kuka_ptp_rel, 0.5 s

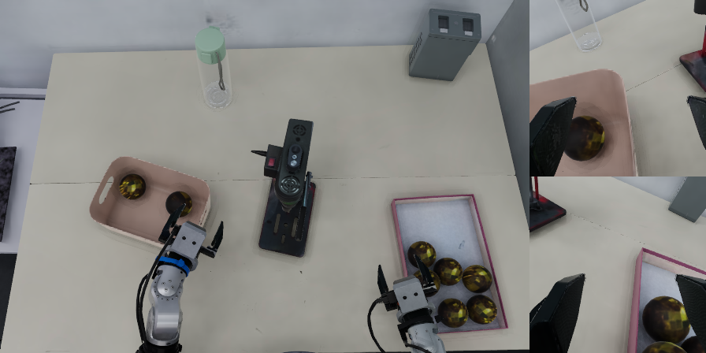R joints 24 -64 1 -40 41 11 -18, 275 -211 116, 94 15 -30, 25 -92 31, 68. L joints -14 34 12 -30 -14 51 -22, 359 188 132, 91 -29 -30, -36 -91 -22, 80. Camera 55 58 1079, 39 0 -92, 3 -100 1

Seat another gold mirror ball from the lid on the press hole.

R: PTP_REL {A1 0.55, A2 14.50, A3 1.33, A4 -4.71, A5 9.46, A6 2.42, A7 -18.03}
R: GRIP(69.0)
L: GRIP(80.6)
